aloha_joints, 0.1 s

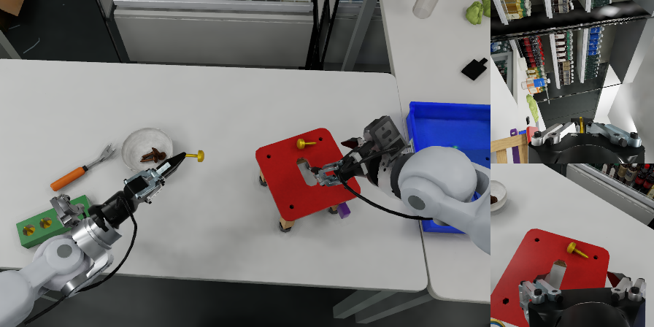R joints 52 38 -98 108 102 -33 11, 561 -124 175, 50 36 -79, 67 -74 9, 87. L joints 43 -19 23 -108 -137 4 33, 509 158 234, 68 -71 18, -26 0 97, 5. Camera 167 14 896, 45 3 -89, 7 -100 0
[0.743, -0.324, 0.403, -1.886, -2.387, 0.063, 0.578, 0.06, 0.905, 0.658, -1.710, 1.883, 1.781, -0.580, 0.198, 0.97]

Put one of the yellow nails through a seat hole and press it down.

[0.743, -0.324, 0.403, -1.886, -2.387, 0.063, 0.578, 0.00, 0.958, 0.733, -1.768, 1.798, 1.656, -0.608, 0.000, 0.91]
